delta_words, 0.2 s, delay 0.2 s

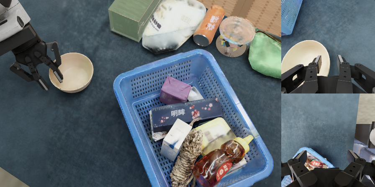R 273 468 25, 1 100 0, -48 0 -88, 85. L -235 730 406, 43 77 -48, -88 22 -43, 34. Camera 782, 0 89 45, 100 0 0

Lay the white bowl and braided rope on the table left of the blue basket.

L left 1 up 1 away 4 tipaway 0 open 28
